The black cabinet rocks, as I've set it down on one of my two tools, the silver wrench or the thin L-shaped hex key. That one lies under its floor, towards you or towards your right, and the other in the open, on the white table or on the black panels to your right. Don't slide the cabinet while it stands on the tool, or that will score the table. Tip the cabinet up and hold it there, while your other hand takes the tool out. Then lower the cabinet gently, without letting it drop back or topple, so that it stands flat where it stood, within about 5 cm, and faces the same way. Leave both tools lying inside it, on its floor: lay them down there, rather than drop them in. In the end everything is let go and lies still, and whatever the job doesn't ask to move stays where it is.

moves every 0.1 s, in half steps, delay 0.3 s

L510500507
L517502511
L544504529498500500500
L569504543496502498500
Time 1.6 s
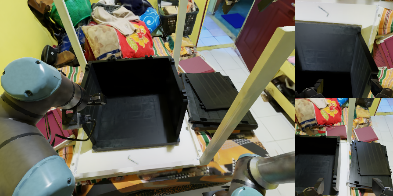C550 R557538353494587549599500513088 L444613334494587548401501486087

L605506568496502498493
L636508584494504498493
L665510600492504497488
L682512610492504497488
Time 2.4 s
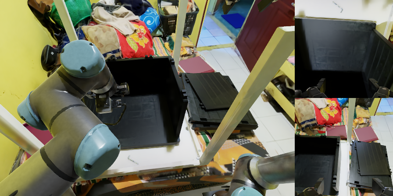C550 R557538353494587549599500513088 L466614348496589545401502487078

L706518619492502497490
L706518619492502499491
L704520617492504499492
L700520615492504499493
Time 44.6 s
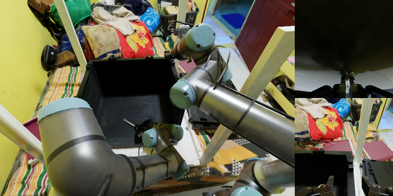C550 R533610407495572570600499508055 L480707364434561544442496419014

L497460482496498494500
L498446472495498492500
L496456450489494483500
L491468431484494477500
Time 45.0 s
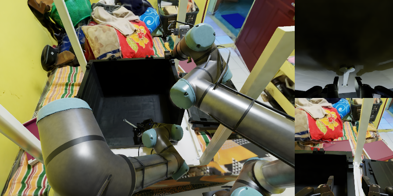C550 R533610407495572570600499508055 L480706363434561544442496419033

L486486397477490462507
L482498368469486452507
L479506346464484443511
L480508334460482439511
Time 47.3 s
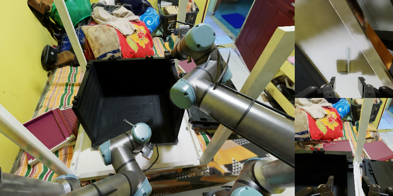C550 R533610407495572570600499508055 L474704318475597507454494411045

L503536490500500500488
L503532492500500500488
L502528494500500500489
L502524496500500500489
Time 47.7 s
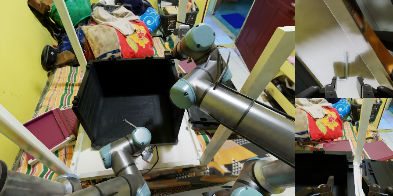C550 R533610407495572570600499508055 L474709316476597507453495412038

L502520496
L502518498
L502512498
L502508498
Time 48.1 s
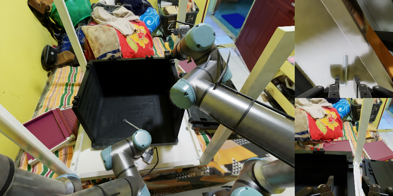C550 R533610407495571570600499508055 L474712316475597507453495412027

L502504498
hold
hold
hold
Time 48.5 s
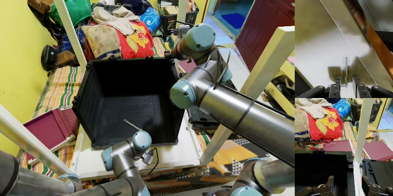C550 R533610407495571570600499508055 L474714316475597507453495412026

L500500500500500500474
L500500500500500500474
L500500500500500500474
hold
L500500500500500500489
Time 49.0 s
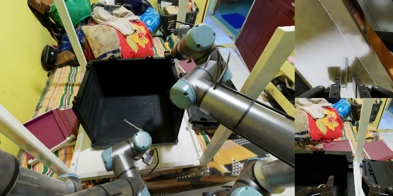C550 R533610407495571570600499508055 L475714315475597507453495412026

hold
hold
hold
L500490504
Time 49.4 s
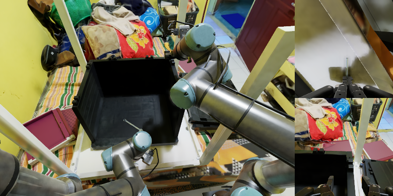C550 R533610407495571570600499508055 L475714315475597507453495412003

L497478508
L494456522
L492438533
L482432559502500498497
L474432580504498498497
L464444604
L457458621506498498497
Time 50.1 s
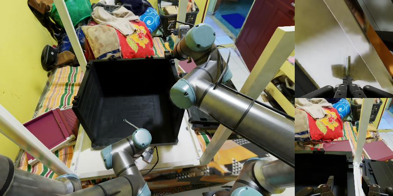C550 R533610407495571570600499508055 L474710317475597507453494412003

L450472639506498498497
L445484650506498498497
L445492652506498498497
L445498648506500498497
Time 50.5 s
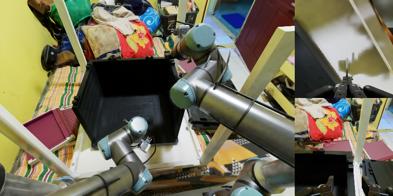C550 R533610407495571570600499508055 L470703328476597508454496411003

L450502639
L452504629504500498497
L462504604
L470506582
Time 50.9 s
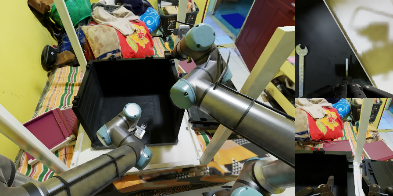C550 R533610407495571570600499508055 L464702346477597510454498411003

L480514555
L486520533
L491528519
L495530510
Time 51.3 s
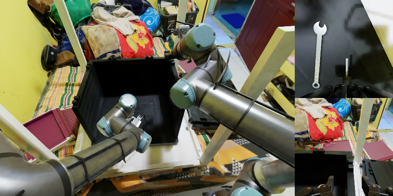C550 R533610407495571570600499508055 L460703359477597511454500411003

L496530506
L496528502
L496524502
L496520500
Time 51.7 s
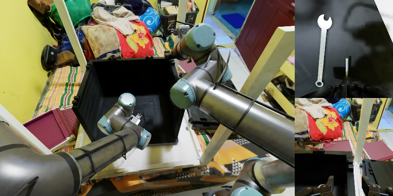C550 R533610407495571570600499508055 L459706362478597512454500411003

L498514500
L498508500
L498504500
hold
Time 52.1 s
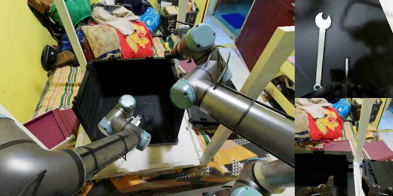C550 R533610407495571570600499508055 L459709362478597512454500411003

hold
hold
L498500502502500498527
L498500500500500498527
L498500500500500498527
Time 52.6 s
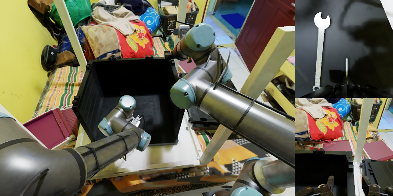C550 R533610407495571570600499508055 L459710362478597512454500411003

L498500500500500500527
L500490502500500500516
L500480504
L500452502500500500507
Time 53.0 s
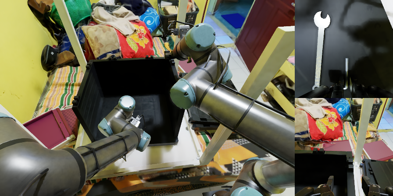C550 R533610407495571570600499508055 L458710362478597512454501411022

L500424504502500500507
L507406492500500500511
L512394479500500500511
L528388446500500498512
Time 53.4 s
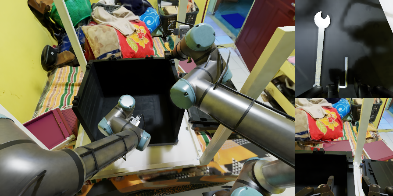C550 R533610407495571570600499508055 L458708362478597512454500411031

L542384417500500498511
L547390403500500498508
L550396395500500500508
L543412405
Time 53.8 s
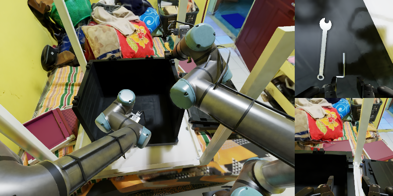C550 R533610407495571570600499508055 L460696359478597512454500411042

L538426417
L529444436
L522458451
L512472469
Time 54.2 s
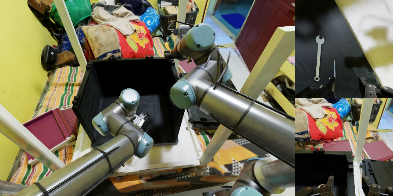C550 R533610407495571570600499508055 L465684348478597512454500411049

L507482480
L505490490
L502494494
L502496496
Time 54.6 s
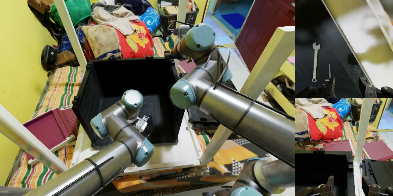C550 R533610407495571570600499508055 L468678341477597512454500411050

L502496498
hold
hold
hold
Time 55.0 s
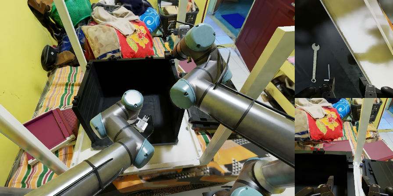C550 R533610407495571570600499508055 L468678341477597512454500411050

hold
hold
hold
hold
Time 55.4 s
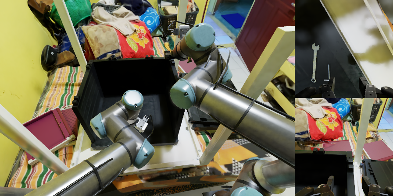C550 R533610407495571570600499508055 L468677341477597512454500411050

hold
hold
hold
hold
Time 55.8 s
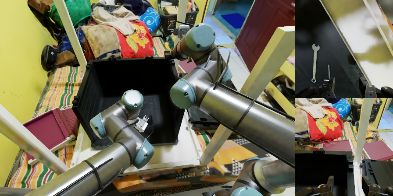C550 R533610407495571570600499508055 L469677340478597512454500411050

hold
hold
hold
hold
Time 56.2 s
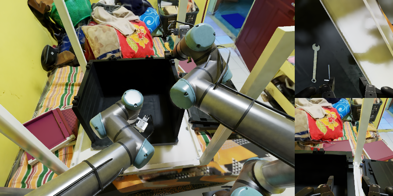C550 R533610407495571570600499508055 L469677340478597512454500411050

done
